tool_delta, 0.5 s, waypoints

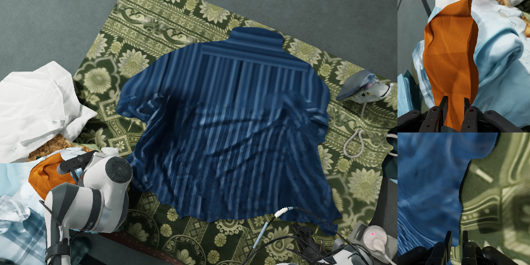R 319 1283 -180, -28 76 59, 0 61 -79, 19. L -448 994 -45, -64 74 -20, 64 66 40, 27. Camera 1313, -5 99 16, 100 5 0

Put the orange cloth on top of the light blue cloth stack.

R499489460500500500510 L500499481500499500528
